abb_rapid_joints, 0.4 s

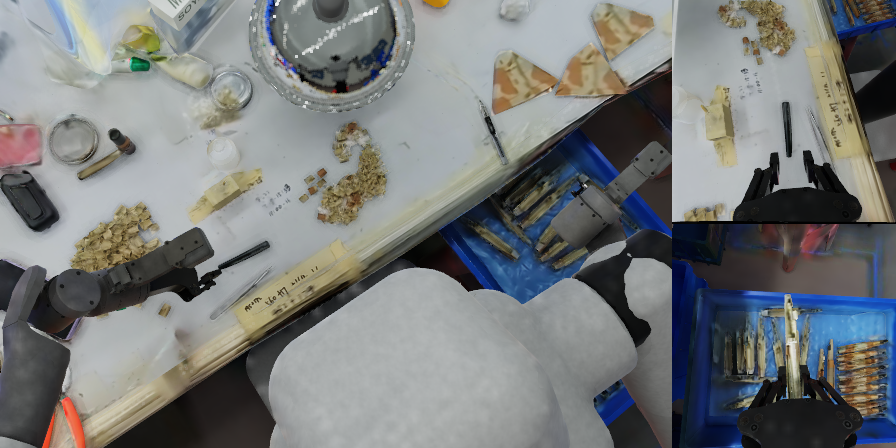R joints -50 7 22 -115 75 15 -63, 63 -490 -46, -1 -50 -87, -98 -15 9, 16. L joints -52 63 81 -103 -27 14 -51, 322 121 75, -7 -62 -78, -99 12 0, 29. Camera 107 29 1121, 15 -10 -98, -55 -83 0
T_ROB_R: MoveAbsJ [-50.2,6.9,21.6,-115.0,75.2,14.8,-63.2], vmax, fine, tool0;
T_ROB_R: g_MoveTo 16.3;
T_ROB_L: MoveAbsJ [-51.8,62.8,80.7,-103.2,-27.4,14.1,-50.8], vmax, fine, tool0;
T_ROB_L: g_MoveTo 29.0;

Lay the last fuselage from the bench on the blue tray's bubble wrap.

T_ROB_R: MoveAbsJ [-48.9,6.6,17.2,-106.1,73.6,5.9,-57.3], vmax, fine, tool0;
T_ROB_R: g_MoveTo 0.0;
T_ROB_L: g_MoveTo 29.5;
